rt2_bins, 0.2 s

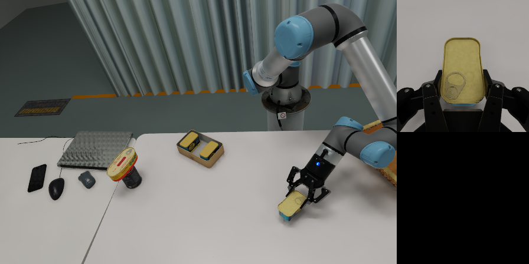R 535 322 62, 78 -19 -60, -21 -98 4, 56. Camera 1020 538 954, -44 -56 -70, -63 75 -20

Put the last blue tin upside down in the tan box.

0 116 111 139 91 162 144 213
